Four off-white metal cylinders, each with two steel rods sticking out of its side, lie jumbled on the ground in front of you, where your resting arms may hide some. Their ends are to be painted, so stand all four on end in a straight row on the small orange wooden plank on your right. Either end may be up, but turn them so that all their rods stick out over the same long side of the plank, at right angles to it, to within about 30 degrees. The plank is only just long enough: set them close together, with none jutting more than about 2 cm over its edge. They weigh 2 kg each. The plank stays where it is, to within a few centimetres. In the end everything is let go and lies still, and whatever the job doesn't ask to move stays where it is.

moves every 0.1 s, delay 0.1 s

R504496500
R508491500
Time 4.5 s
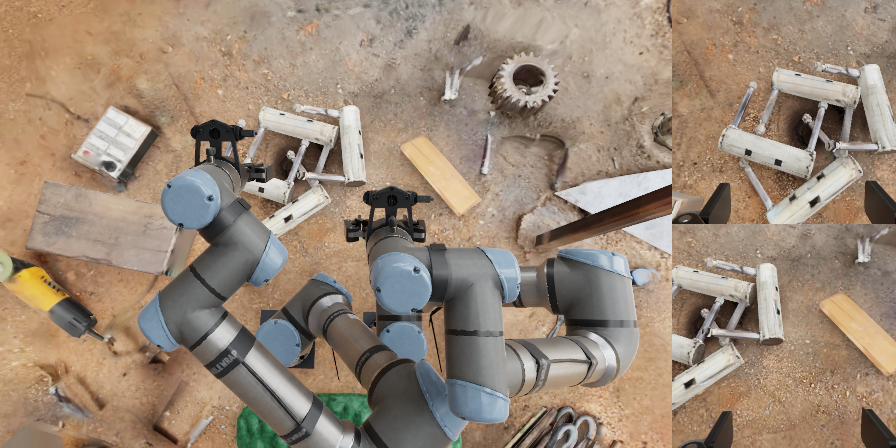C578 R519701296502587548600498498087 L447700324499588548600502498088

R512487501
R511488501
R512487501
R512488501
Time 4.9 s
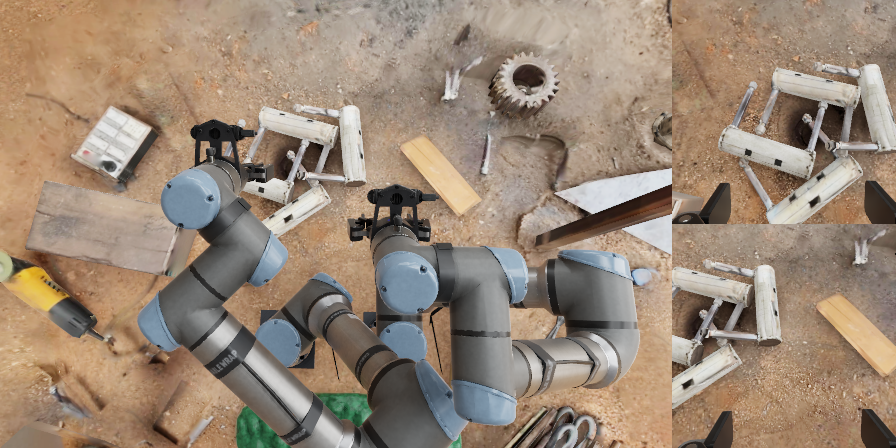C578 R521699296503587548600498498087 L447700324499588548600502498088

R512487500
R512487500
R512488500
R511489501
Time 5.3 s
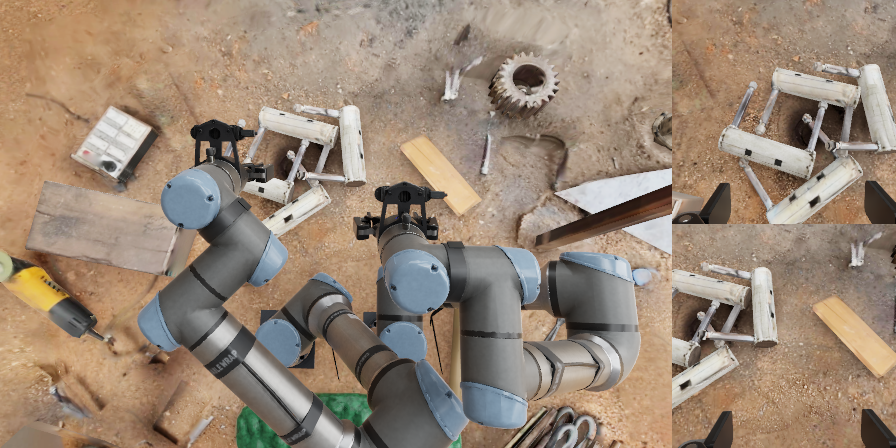C578 R524696296503587548600498498087 L447700324499588548600502498088

R510490501
R508492501
R507492500
R507493500
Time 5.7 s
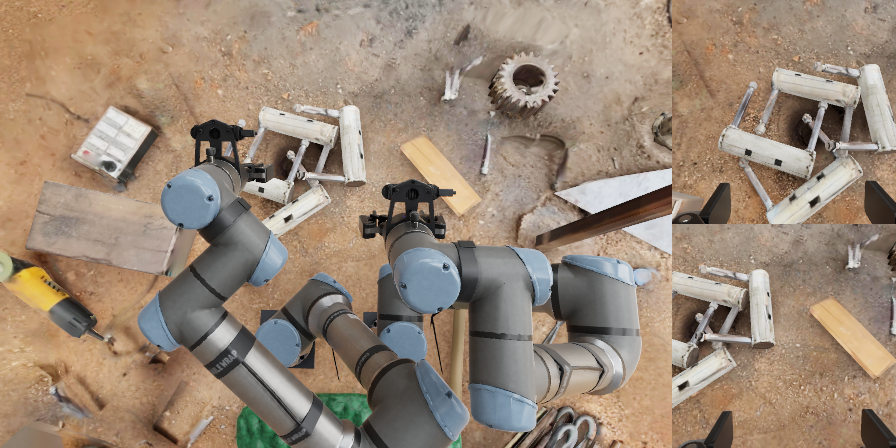C578 R526694296502587548600498498087 L447700324499588548600502498088

R506493500
R506493500
R506494500
R505494500
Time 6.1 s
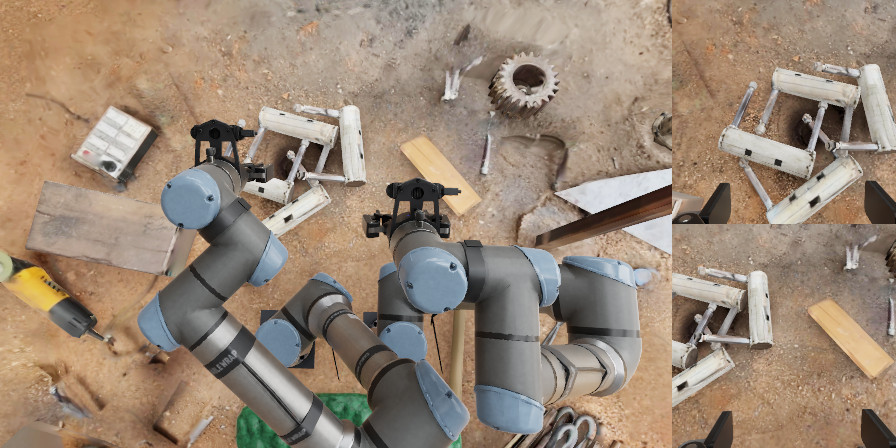C578 R527692296502587548600498498087 L447700324499588548600502498088

R505495500
R504495501
R504496501
R503496501
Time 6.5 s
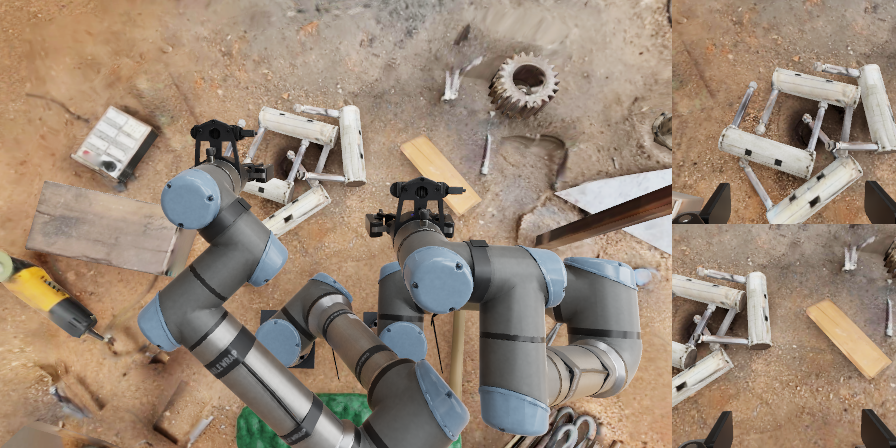C578 R529691296502587548600498498087 L447700324499588548600502498088

R502496500
R502496500
R502496500
R503497500
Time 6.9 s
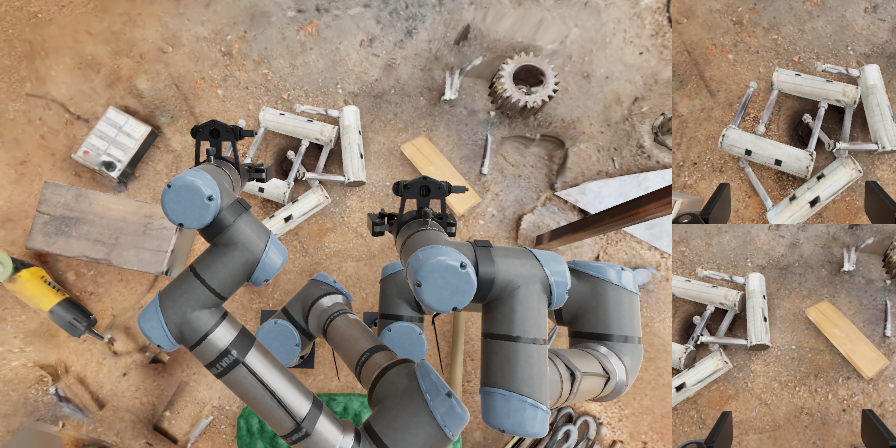C578 R529690296502587548600498498087 L447700324499588548600502498088

R503497500
R503497500
R503496500
R503496500
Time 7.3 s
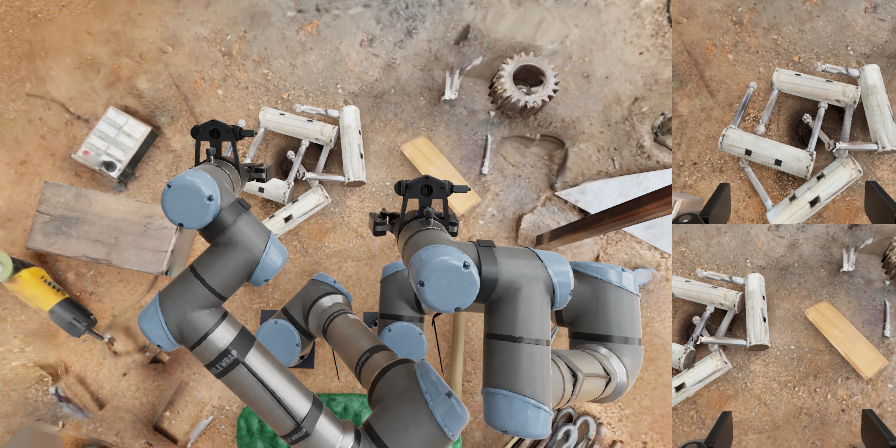C578 R530690296502587548600498498087 L447700324499588548600502498088

R502497500
R502498500
hold
hold
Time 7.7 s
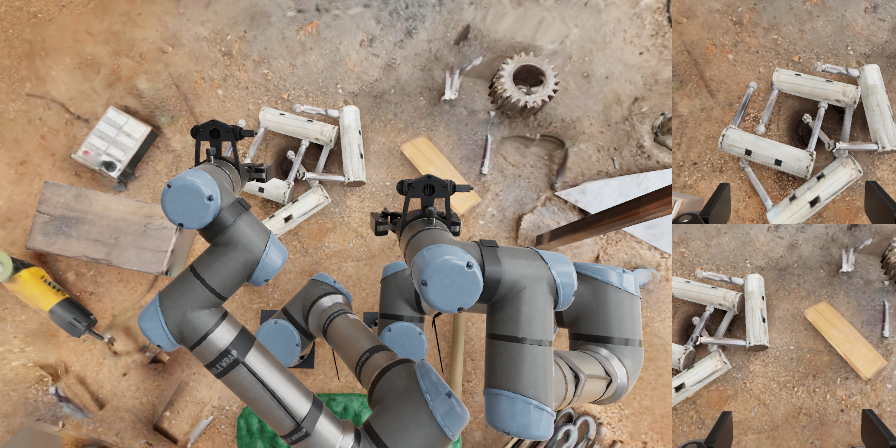C578 R530689296502587548600498498087 L447700324499588548600502498088

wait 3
L496500500
L486500499497499499500
L470501498494498497500
L450500495490497494500
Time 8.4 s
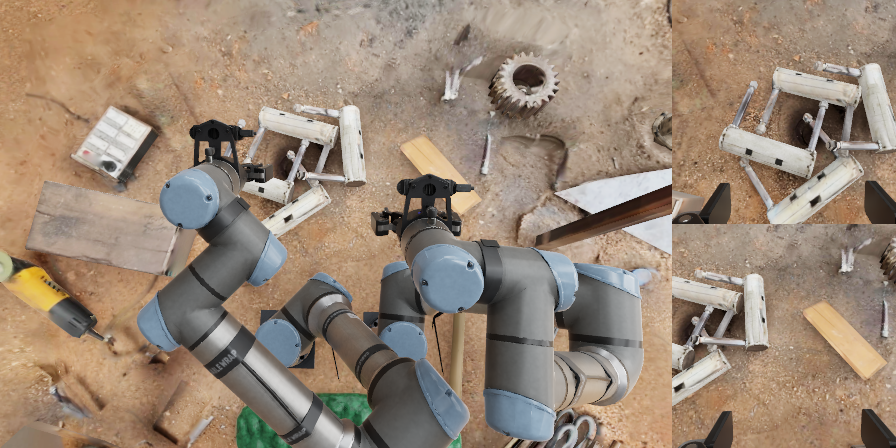C578 R531689296502587548600498498087 L445700324500588547600501499088

L429501490486496491500
L410501482484495486500
L394501472483495482500
L381500458484494477500
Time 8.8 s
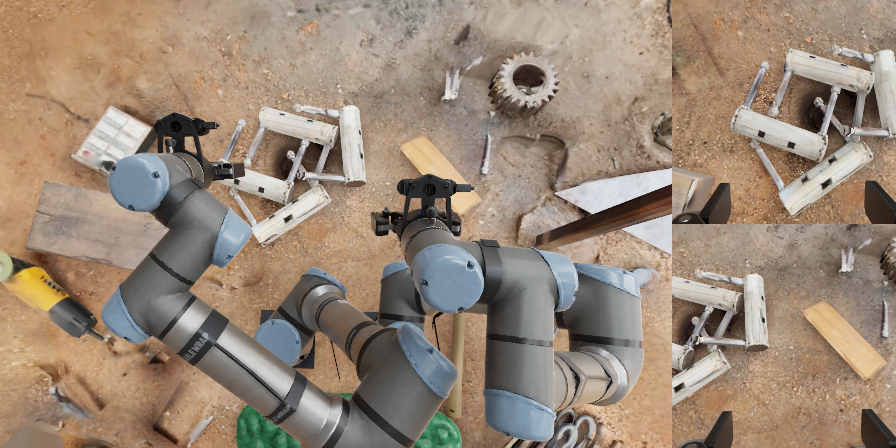C578 R531689296502587548600498498087 L427701322506593536600493503088

L406500463489495481500
L401499451491495478500
L397499437495495475500
L388498419498494470500
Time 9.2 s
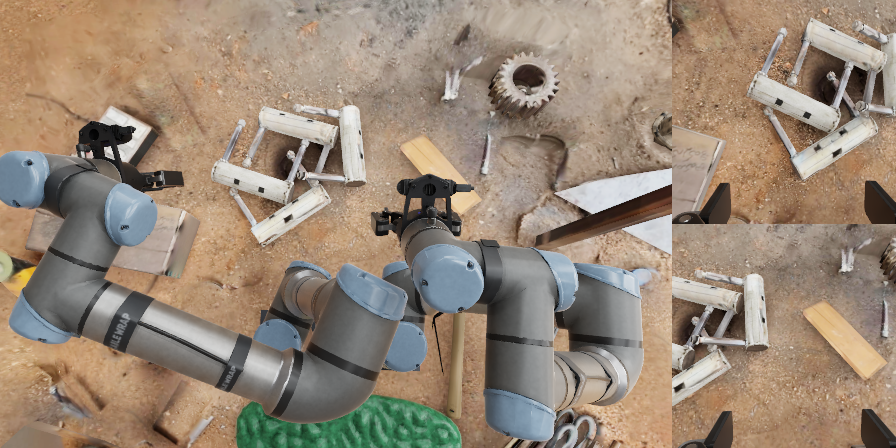C578 R531689296502587548600498498087 L405701313519594527597478508088

L411498431500495476500
L411497417504493473500
L414496405509492473500
L434497422509493478500
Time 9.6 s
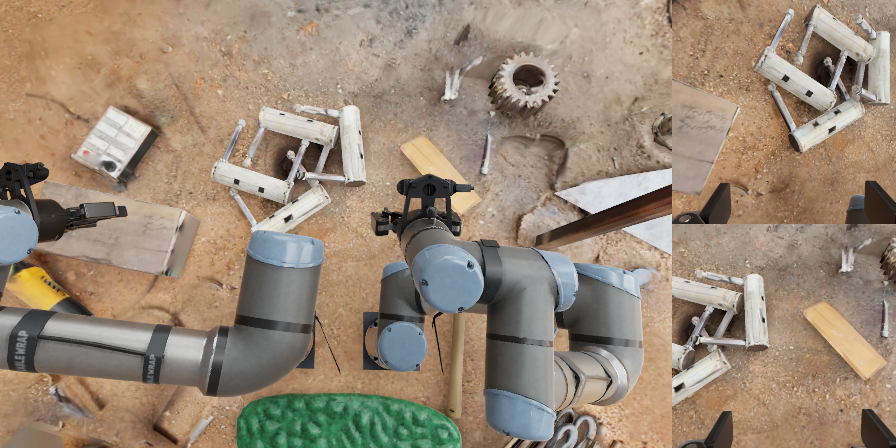C578 R531689296502587548600498498087 L378700293541587528588454513088

L434496408513492477500
L437496398517491477500
L439495386521489477500
L454496408518491483500
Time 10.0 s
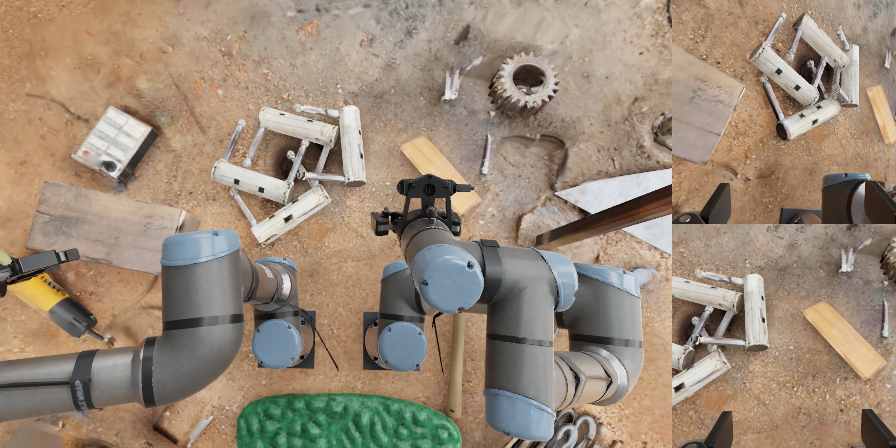C578 R531689296502587548600498498087 L362700271555573540576436513088

L460496406519490485500
L468496409520490487500
L473496410520489488500
L478497419518490490500
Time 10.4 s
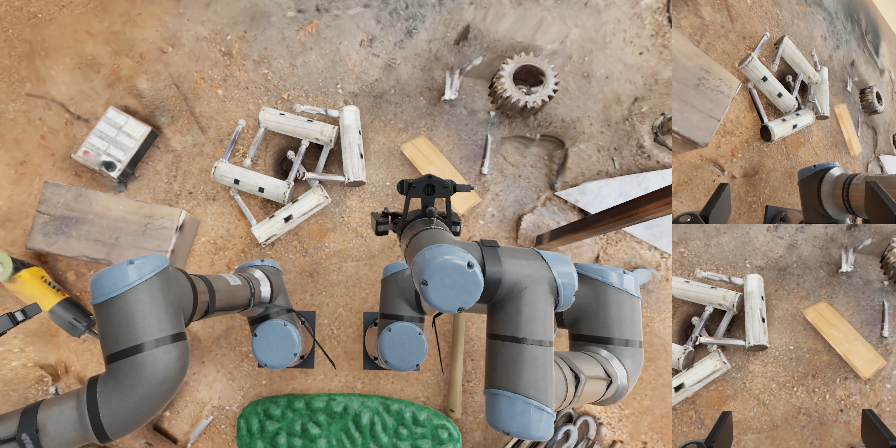C578 R531689296502587548600498498087 L353699251559560554567426508088

L485497437515492493500
L491498458510495496500
L495499475506497498500
L497500487503498499500
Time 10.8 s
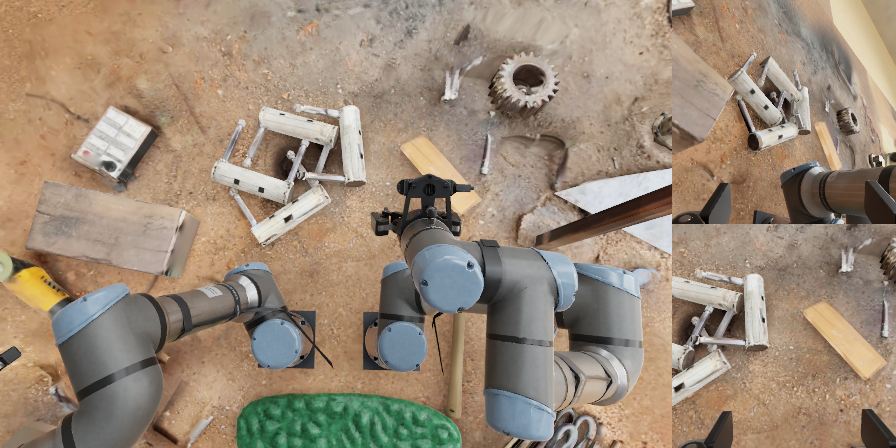C578 R531689296502587548600498498087 L348698234558548566561421503088

L499500494
L499500497
hold
hold
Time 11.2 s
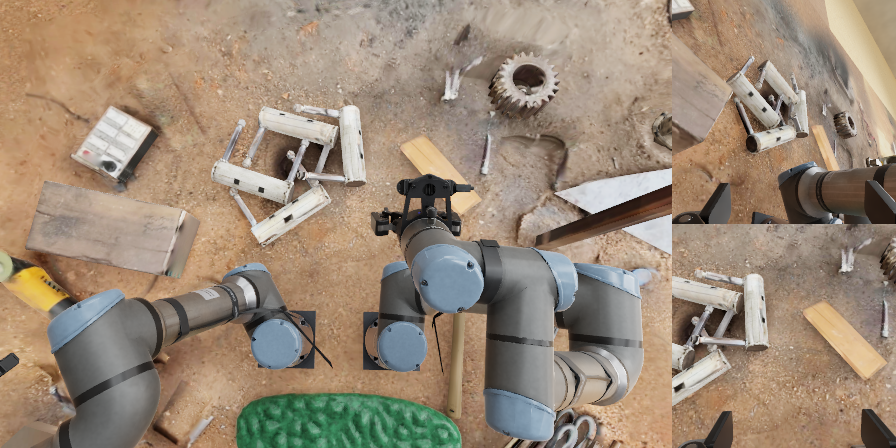C578 R531689296502587548600498498087 L348698233558547567561421502088

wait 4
R497500499
R491502498497501498500
R481505497494502495500
R468510497489503492500
R455518502485504490500
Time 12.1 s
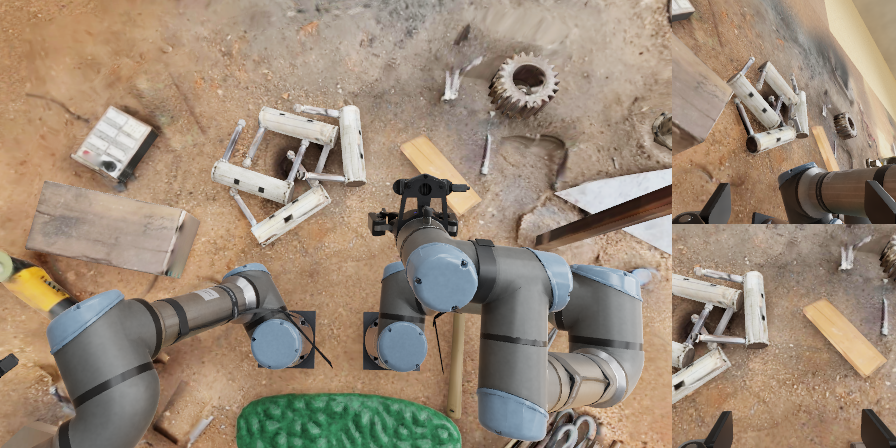C578 R528689296505589546600496497087 L348698232558547567561421502088

R444530511480505489500
R437543524476506490500
R435558542472506492500
R439574560470507495500
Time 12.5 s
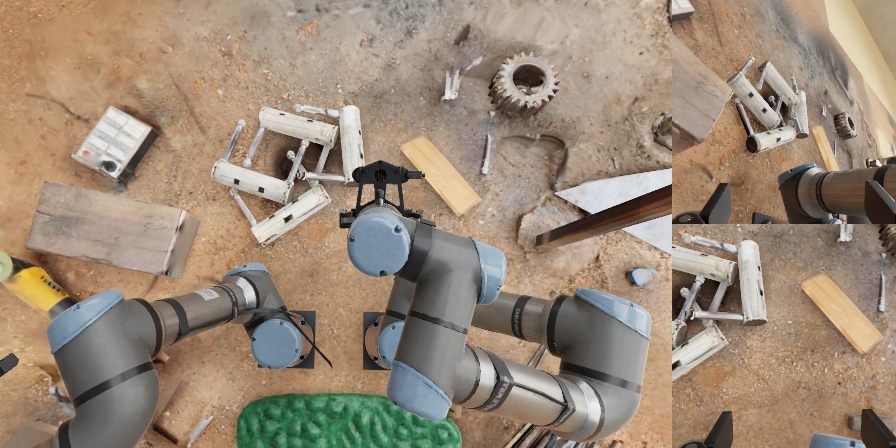C578 R516695297514594532599487495087 L348698232558547567561421502088

R450590578469507500500
R466575566476505501500
R480585576476506505500
R495594582477506508500
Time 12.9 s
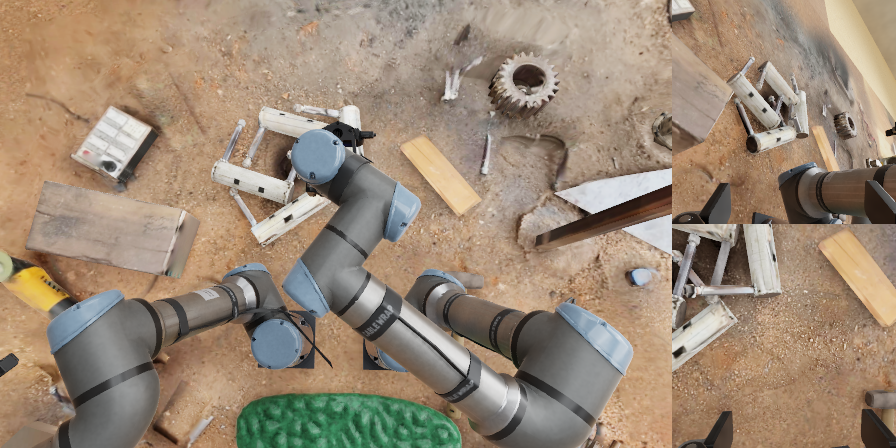C578 R502715315517598506598484493087 L348698232558547567561421502088

R501576566482505508500
R512587571483505510500
R524592571484505512500
R533598572485506514500
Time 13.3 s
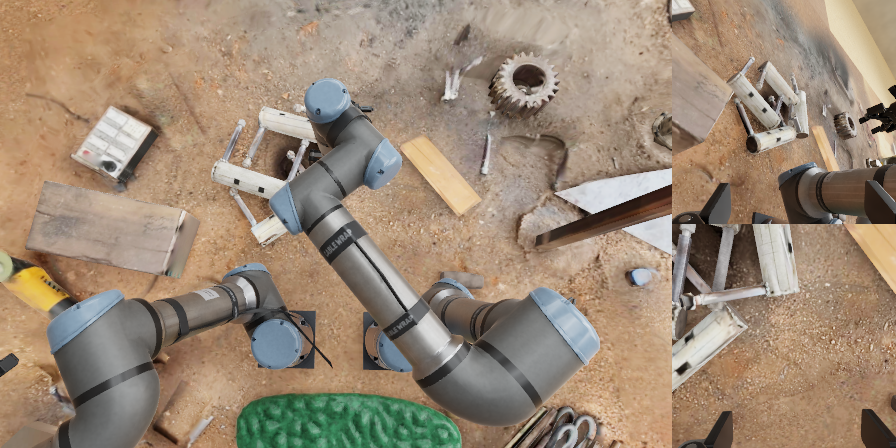C578 R503735332510599490599490490087 L348698232558547567561421502088

R529578555488505512500
R533574548490505512500
R531563538492504510500
R527551529494503508500
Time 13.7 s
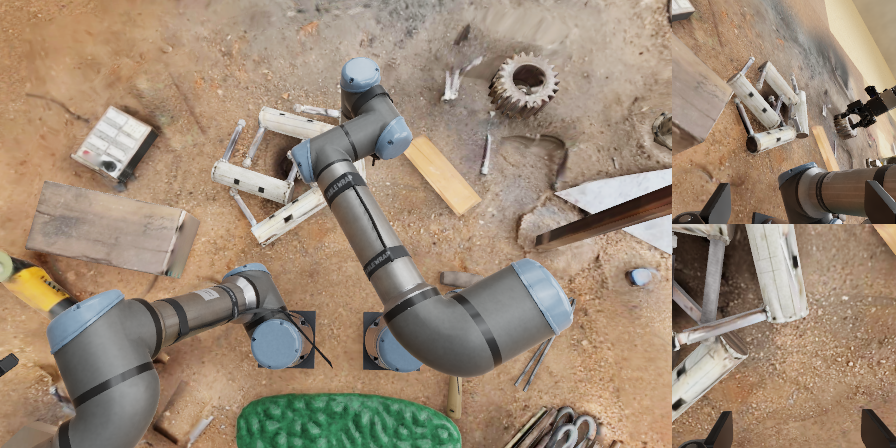C578 R511755346499598480599499487087 L348698232558547567561421502088

R519536520496502506500
R512522512498501504500
R506512506
R503507503
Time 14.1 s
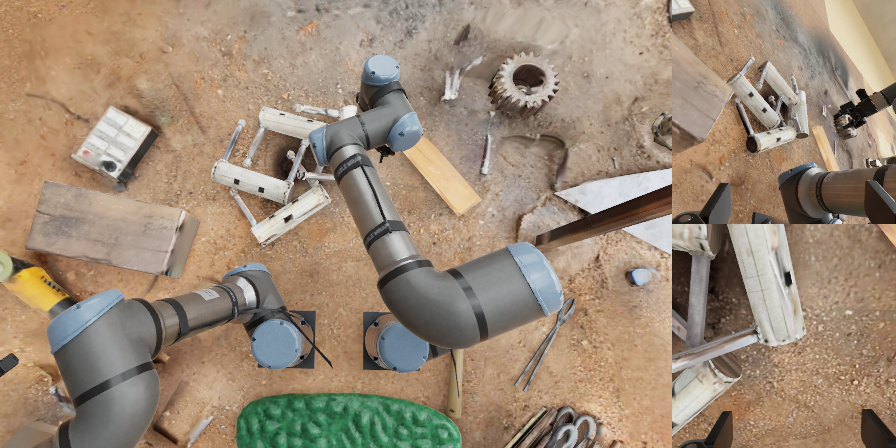C578 R515763351493597477599503485087 L348698232558547567561421502088

R502504501
R501503500
hold
hold
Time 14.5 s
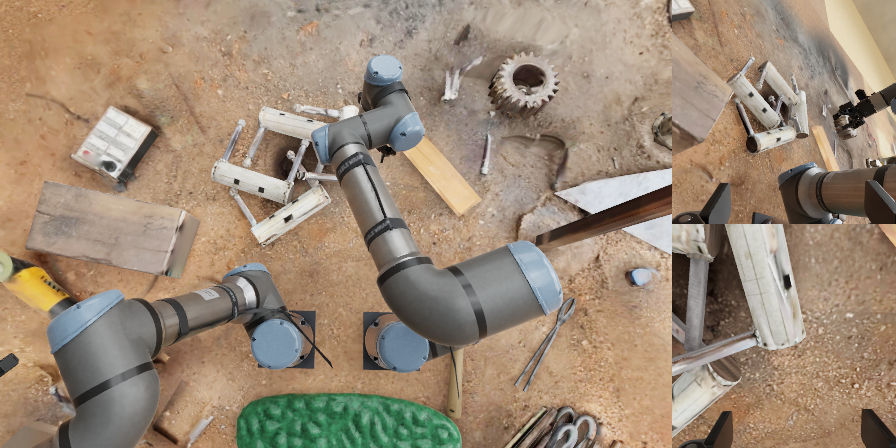C578 R516764351493597477599504485087 L348698232558547567561421502088

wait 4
R498504508499499502500
R494518528498495507500
R490538556498490514500
R489560582498485520500
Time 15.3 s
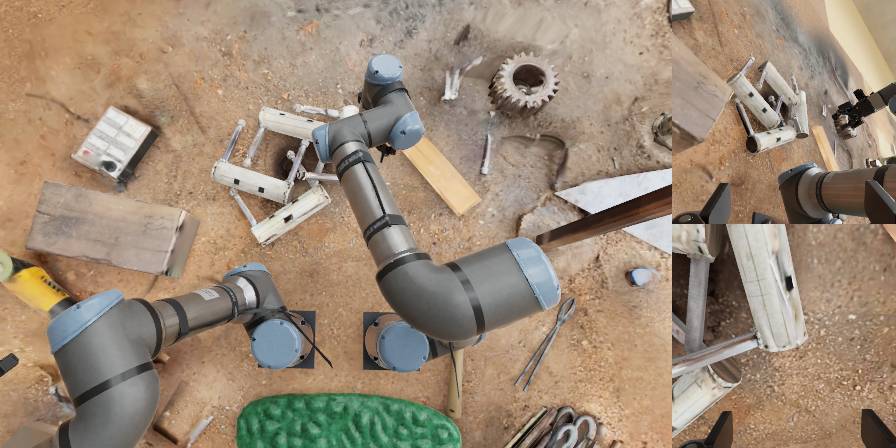C578 R515767354490596475599507487087 L348698232558547567561421502088

R493580597499483525500
R496567578500486521500
R501570573501487520500
R503558556502490516500
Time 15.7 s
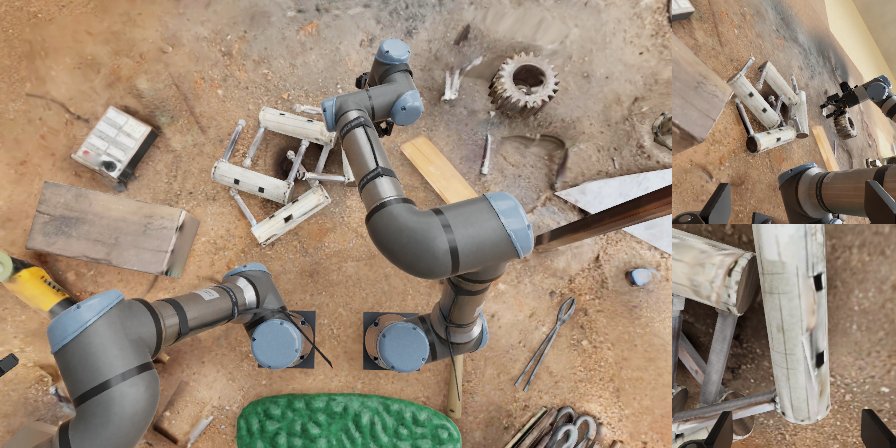C578 R513783375476593472597525500087 L348698232558547567561421502088

R503542539502493512500
R503527525501495508500
R502514514501498504500
R501506507
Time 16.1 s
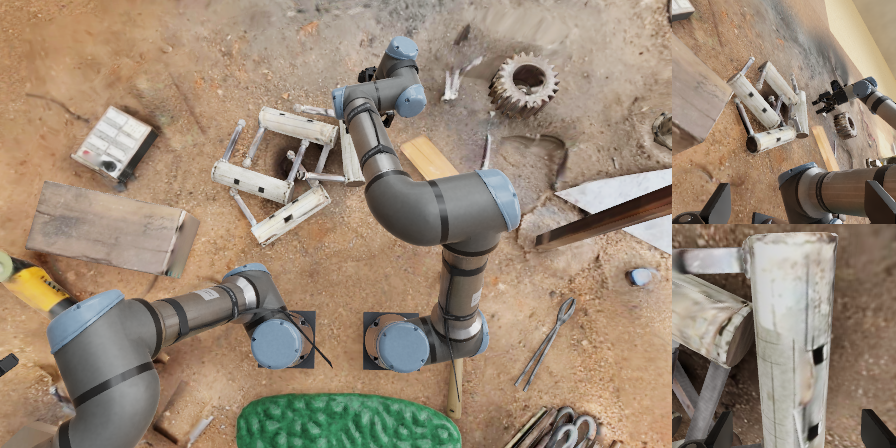C578 R514793383469591471594534506087 L348698232558547567561421502088

R501503504
R500501503
hold
hold
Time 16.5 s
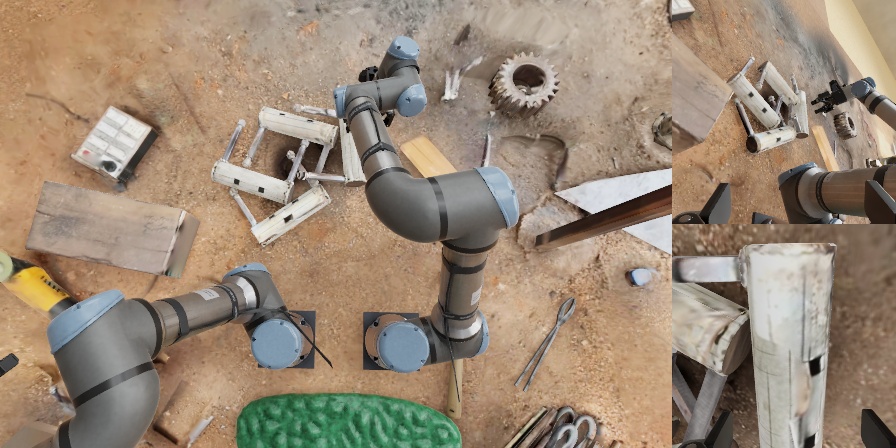C578 R514794384469591472594534506087 L348698232558547567561421502088

hold
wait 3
R498505497
R496510496
R494516494
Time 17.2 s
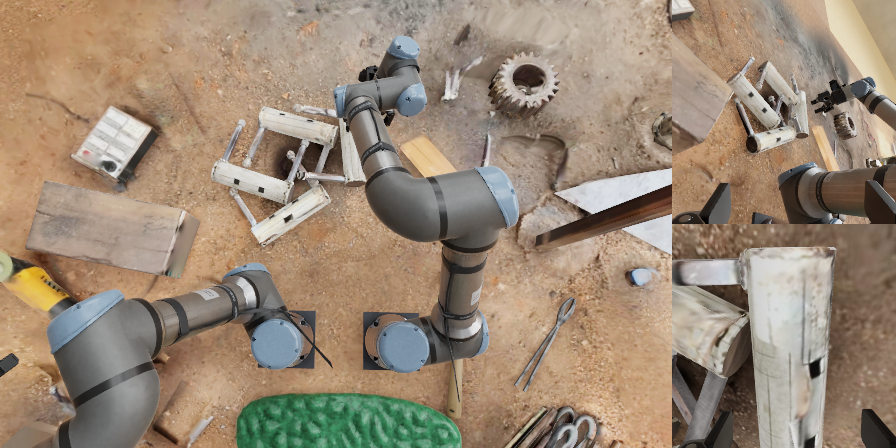C578 R514794385469591472594534506087 L348698232558547567561421502088

R492519493
R492520493
R491521493
R492521493
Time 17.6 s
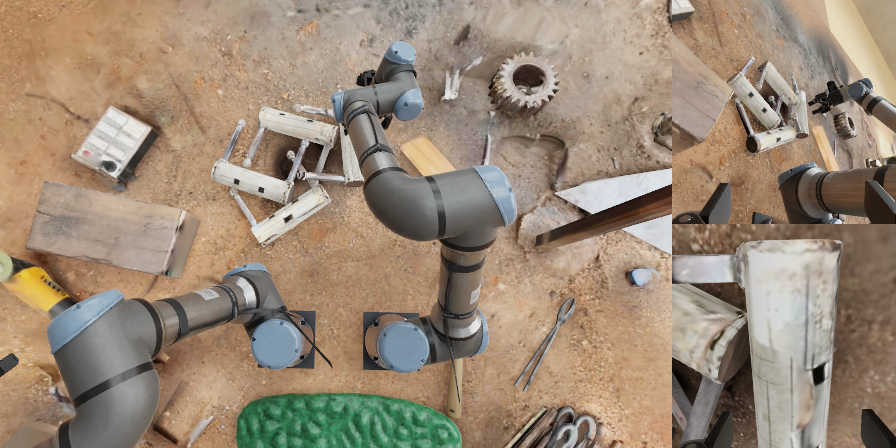C578 R512798383469591472594534506087 L348698232558547567561421502088

R492521493
R493520493
R494518493
R494517494
